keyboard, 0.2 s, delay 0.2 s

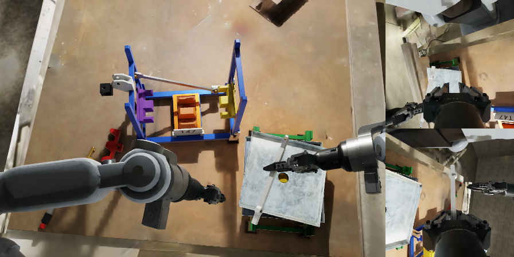R 186 885 196, -86 51 -5, -51 -86 -6, 12. L 62 881 124, 52 85 -3, -82 51 25, 25. Camera 1149, 0 95 32, 100 0 0

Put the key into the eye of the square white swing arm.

R> a32 r17 w29 i1 e7 j4 x12 L> a41 f7 w21 i1 q8 l2
